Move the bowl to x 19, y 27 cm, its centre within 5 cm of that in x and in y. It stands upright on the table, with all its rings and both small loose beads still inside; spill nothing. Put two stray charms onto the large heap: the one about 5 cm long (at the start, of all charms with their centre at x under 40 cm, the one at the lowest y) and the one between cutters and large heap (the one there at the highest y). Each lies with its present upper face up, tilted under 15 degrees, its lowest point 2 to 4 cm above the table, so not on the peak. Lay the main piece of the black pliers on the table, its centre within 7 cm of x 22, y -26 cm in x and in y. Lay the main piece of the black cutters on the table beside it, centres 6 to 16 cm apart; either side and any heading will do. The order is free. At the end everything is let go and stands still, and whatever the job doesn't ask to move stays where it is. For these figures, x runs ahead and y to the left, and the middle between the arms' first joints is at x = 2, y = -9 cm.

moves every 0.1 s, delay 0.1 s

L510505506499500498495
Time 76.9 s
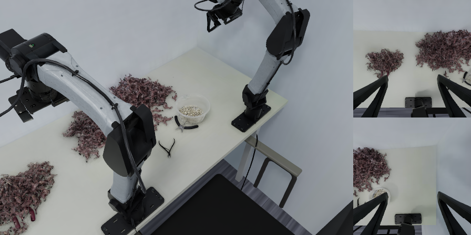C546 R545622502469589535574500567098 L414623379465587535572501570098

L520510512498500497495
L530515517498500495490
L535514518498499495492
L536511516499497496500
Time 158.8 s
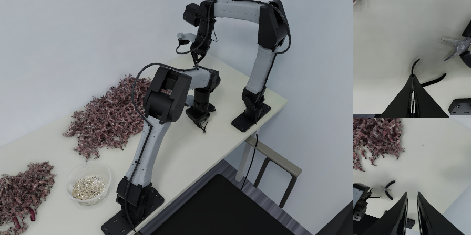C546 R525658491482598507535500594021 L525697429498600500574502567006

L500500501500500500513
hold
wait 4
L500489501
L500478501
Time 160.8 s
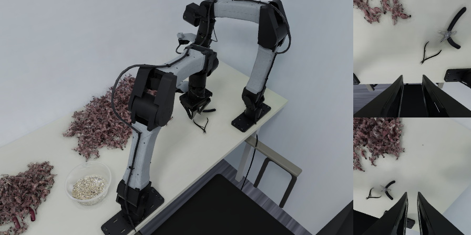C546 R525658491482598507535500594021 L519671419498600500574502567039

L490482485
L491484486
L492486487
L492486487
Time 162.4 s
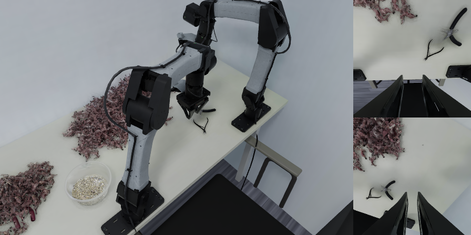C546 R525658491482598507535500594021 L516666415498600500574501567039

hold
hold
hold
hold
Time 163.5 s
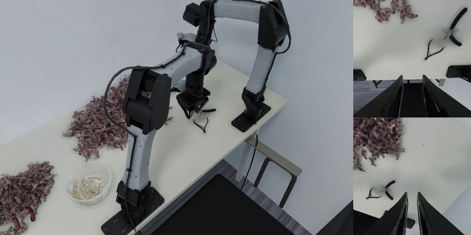C546 R525658491482598507535500594021 L516666414498600500574501567039

done
